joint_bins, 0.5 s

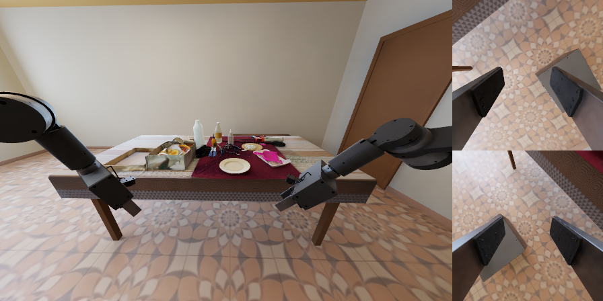R joints 65 76 96 95 20 47 -65, 454 -189 154, 26 49 -84, 79 -60 -10, 57. L joints -76 57 47 -109 -143 69 -12, 431 298 159, 22 -16 -96, -57 -82 0, 57. Torso joints 398. Base. Head 0 23. Camera 134 1 470, 92 0 -39, -1 -100 0

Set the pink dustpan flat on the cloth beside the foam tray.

112 194 130 55 117 184 171 166 133 133 119 132 127 132 123 169 128 128 128 129 128 128
